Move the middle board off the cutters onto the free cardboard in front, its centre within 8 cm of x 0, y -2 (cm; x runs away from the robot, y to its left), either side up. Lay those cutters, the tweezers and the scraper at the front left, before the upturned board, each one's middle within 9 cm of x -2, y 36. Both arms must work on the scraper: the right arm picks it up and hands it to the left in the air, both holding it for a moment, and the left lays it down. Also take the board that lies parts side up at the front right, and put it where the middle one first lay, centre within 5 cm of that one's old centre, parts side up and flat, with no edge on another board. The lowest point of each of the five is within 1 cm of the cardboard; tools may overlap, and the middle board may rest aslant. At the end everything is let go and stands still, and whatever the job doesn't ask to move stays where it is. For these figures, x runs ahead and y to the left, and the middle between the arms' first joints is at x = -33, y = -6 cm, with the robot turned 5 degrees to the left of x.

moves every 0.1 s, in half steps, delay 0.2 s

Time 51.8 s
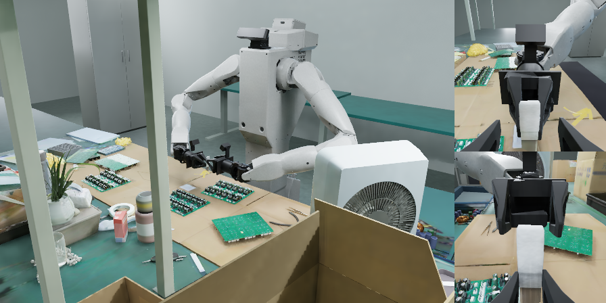C520 R476679692569501428428499431019e435642834 L479670689431499572572501569048e623648652

L485502508
L487500509
L488500508
L488500511
L487500512
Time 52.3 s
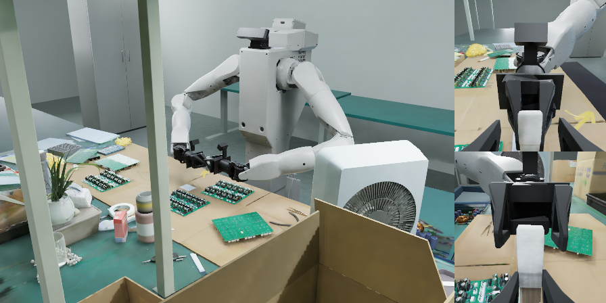C520 R476679692569501428428499431019e435642834 L476671691431499572572501569048e620650653

L490500509
L494500505500500500460
L497500500500498500460
L497500500499498499466
L497500500499500499482
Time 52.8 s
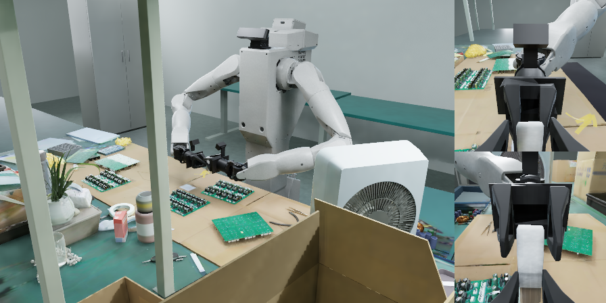C520 R476679692569501428428499431019e435642834 L474671693431499572572501569019e619651654

L497502497499500499482
L497502497499498499482
hold
hold
L497502497
L497504497
L497502497
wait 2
R500500500500500500526
R499500501500500500526
R499500501500500500522
R497500503500500500505 L501498504
